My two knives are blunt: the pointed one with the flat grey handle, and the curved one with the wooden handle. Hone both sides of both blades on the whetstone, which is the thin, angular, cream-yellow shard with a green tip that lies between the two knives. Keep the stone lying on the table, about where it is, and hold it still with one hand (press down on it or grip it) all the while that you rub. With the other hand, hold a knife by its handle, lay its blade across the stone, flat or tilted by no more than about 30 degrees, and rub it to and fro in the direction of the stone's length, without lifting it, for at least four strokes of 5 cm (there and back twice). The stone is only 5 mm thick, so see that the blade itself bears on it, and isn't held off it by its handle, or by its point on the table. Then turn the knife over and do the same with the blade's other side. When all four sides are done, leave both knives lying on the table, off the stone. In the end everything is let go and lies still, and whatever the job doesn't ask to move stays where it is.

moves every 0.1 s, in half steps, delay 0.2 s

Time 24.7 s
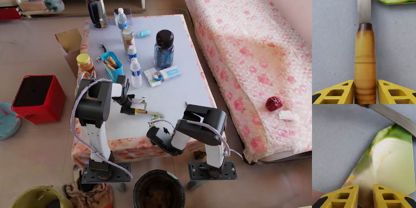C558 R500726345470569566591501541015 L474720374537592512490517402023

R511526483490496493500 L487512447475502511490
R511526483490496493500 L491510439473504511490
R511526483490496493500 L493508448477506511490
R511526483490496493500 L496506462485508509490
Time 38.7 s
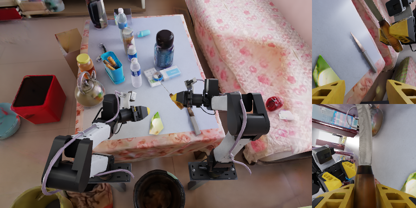C558 R521683369404524513527591531021 L492687354580539546558432456041

R522520503579452482490 L509566480527502550490
R520532505579452482490 L507566484527500550493
R516544505577452480490 L503570486525498549490
R514550501565454478490 L499576486523496549493
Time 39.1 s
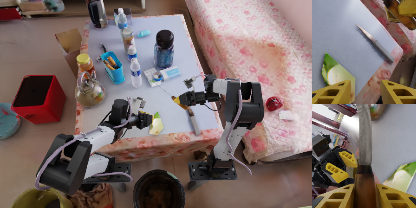C558 R524686367405531497524580555021 L498694350574548547567454442028

R512552497553456477490 L497578484523496551490
R514554495543458474490 L495574484523496551493
R513556491537460474490 L491574487521494547500
R509556486531460474490 L484576491520492543500
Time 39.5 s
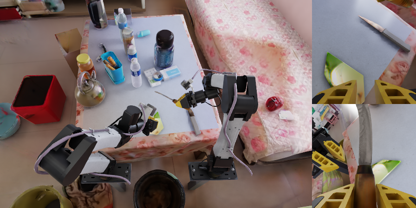C558 R527693368410542489519561577021 L502701348566555551571475435017

R509556484527460473490 L474582493512492535500
R511556485526460471490 L468584492507490526500
R509556486526460471490 L466572490501492520500
R507558488526462471490 L467560486495494516500
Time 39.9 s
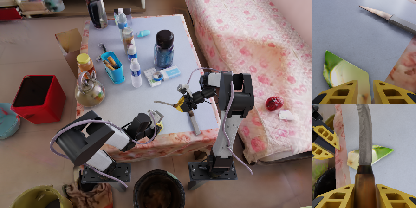C558 R529703366421557479508543590021 L505710348557558558574496432015

R493556486523464473490 L471538486495496510500
R483552481519468475490 L475524489498496508500
R485540477507476480490 L475520487498496508500
R486536469501482482490 L475518487498496508500
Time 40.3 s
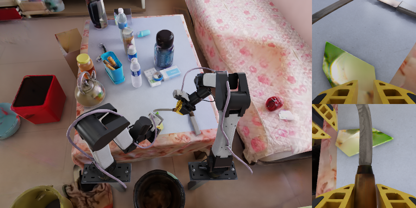C558 R527710367433571478494525597021 L504716348554561558574498433015

R486532471499488486490 L475520487496496506500
R482530471499490488490 L477518487496496506500
R484526471495492488490 L483514489496498506500
R487522473495494490490 L488508495
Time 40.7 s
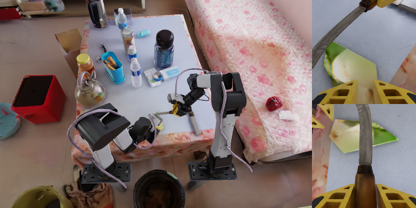C558 R524714365440576476486520597021 L502717346553562558575499434015

R491520473493498490490 L494504498
R491520473492498492490 L496502500
R489520473491498489490
R487520473493498490490
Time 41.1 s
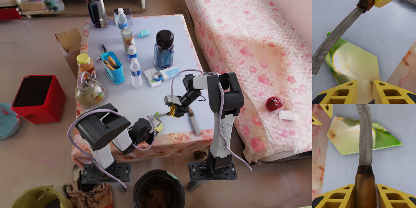C558 R522716365444579476483518597021 L501718346551563558575500434015

R493518476492498492490
R499516476490500493490
R503514476488502493490
R503514476488502495490
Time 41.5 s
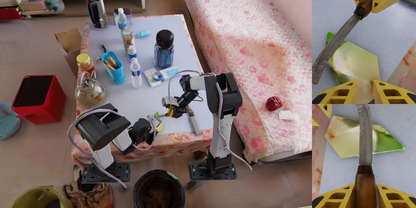C558 R520717364446581476481516597021 L501718346551563558575500434015

R501512478488502495490
R501512478488502495490
R501510482492502496490
R501506486494502498490
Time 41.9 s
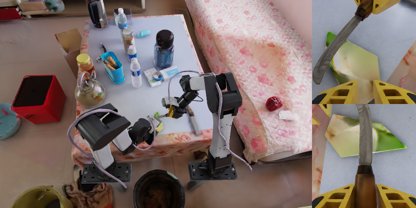C558 R520718364446581475481517597021 L501718346551563558575500434015

R500502492
hold
hold
hold
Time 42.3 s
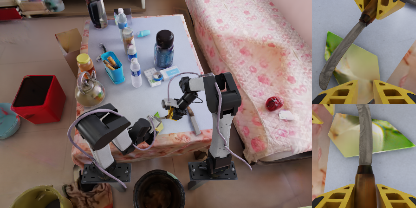C558 R521719362447581473482521596021 L501718346551563558575500434015

L498508500
L496518502500498500500
L494534502
L490546497498496502500
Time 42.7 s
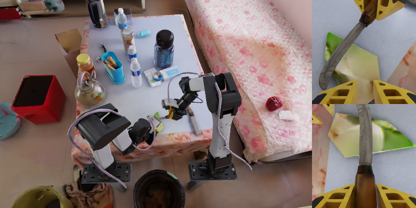C558 R521719362447581473483521596021 L501718346552562558575500434015

R506502500500500496490 L486550495494496504500
R512508503503498490490 L484550491492496508500
R516510503503498488490 L486536493492496508500
R516510503503498488490 L488526495492496506500
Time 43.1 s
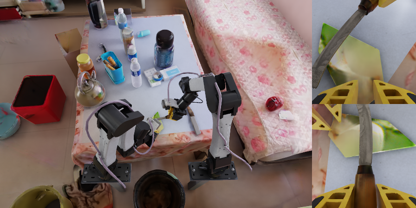C558 R521719362448581473483521596021 L501724345551563558575500434015

R516508503503498488490 L488524495492496506500
R516508503503498488490 L488524495492496506500
R516508505505498488490 L488524495492496506500
R516508505505498488490 L488524495492496506500
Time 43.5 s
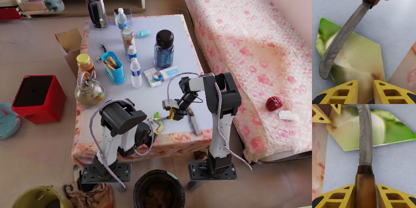C558 R523721362453584474483521596021 L501725345551563558575500434015

R516508505503498488490 L488524495492496506500
R516508505503498488490 L488524493492496506500
R500500500500500500490 L500500500500500500500
hold
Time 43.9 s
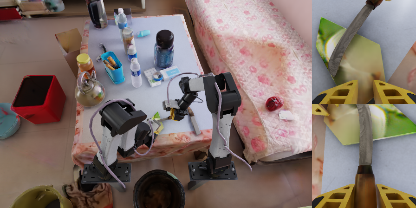C558 R524721362456586474483520596021 L501725345551563558575500434015

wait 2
R504502500500500498490 L496510496496500504500
R506504502502498494490 L492518492494500506500
R508506502502498494490 L491522489492500508500
R508506502502498492490 L489526487489500509500
R509506511506500494490 L489524487492500508500
R511508519508500494490 L489524489492500508500
R516510537516504497490 L489524487492500508500
R521510555522508499490 L489526487490500507500
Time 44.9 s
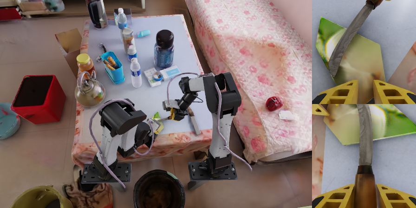C558 R524721362456586474483520596021 L501725345551564558575500434015

R524510569528510498490 L489524487492500508500
R530508572528512496490 L489524487492500508500
R529506560522510493490 L489524487492500508500
R527506548519508491490 L489524487492500508500
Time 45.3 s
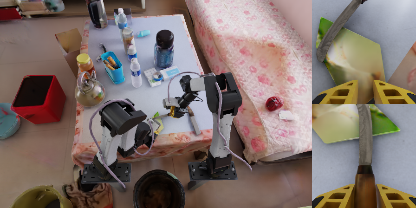C558 R524722370452587486484507599021 L501725345551564558575500434015

R523506525509504490490 L489524487492500508500
R522506509503504490490 L489526487490500507500
R517506485493500488490 L489526487490500507500
R512506465485496485490 L489524487492500508500
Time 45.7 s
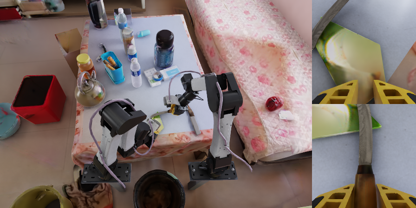C558 R524722373452587491485502599021 L501725345551564558575500434015

R509506448481492481490 L489524489492500508500
R501504448483486481490 L489524487492500508500
R498504458489486483490 L489524487492500508500
R502504472495488486490 L489524487492500508500
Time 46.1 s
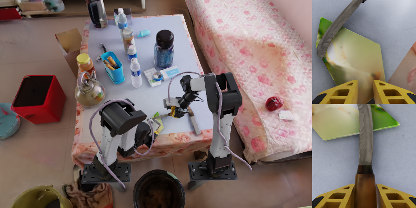C558 R525723365457588479484515597022 L501725345551564558575500434015

R506506498503494490490 L489524487492500508500
R511506515508496492490 L489524487492500508500
R518508539516502495490 L489526487492500508500
R523508559524506497490 L489526487490500507500
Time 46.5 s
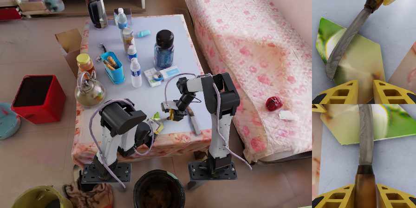C558 R524723362460588475481519596021 L501725345551564558575500434015

R526508576530508498490 L489526487490500507500
R532508580532510498490 L489524487492500508500
R530506568526508493490 L489524487492500508500
R529506556523506491490 L489524487492500508500
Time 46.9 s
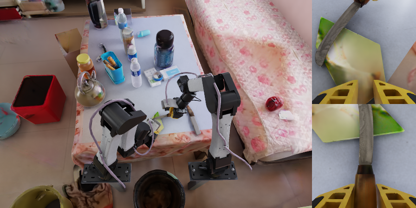C558 R524723370457589487482505598021 L501725345551564558575500434015

R523506527511504489490 L489524487492500508500
R521506511505502490490 L489524487492500508500
R517506483493498488490 L489524487492500508500
R510506462485496485490 L489526487492500508500
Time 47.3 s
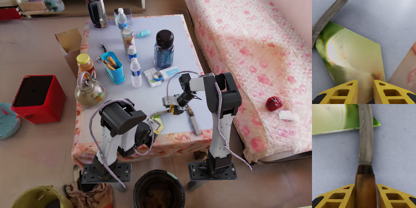C558 R524724374456590493483499599021 L501725345551564558575500434015

R509506448481490481490 L489526487490500507500
R501506442483484479490 L489526487490500507500
R498506458491484481490 L489524487492500508500
R500506470495486484490 L489524489492500508500
